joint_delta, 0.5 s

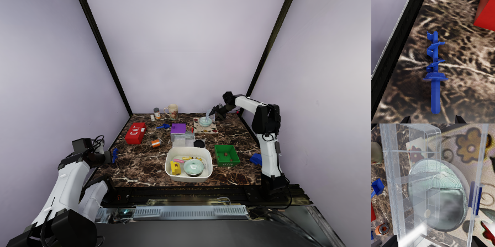R joints 11 131 120 -54 -31 32, 510 -215 128, 25 57 -78, -16 -77 -62, 66. L joints 31 32 23 -45 7 9, 173 479 81, 55 20 -81, 33 -94 -1, 42. Camera -170 14 643, 76 -1 -65, -1 -100 0

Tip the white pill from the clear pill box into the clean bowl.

R493516487600401538495 L500500500500500500499
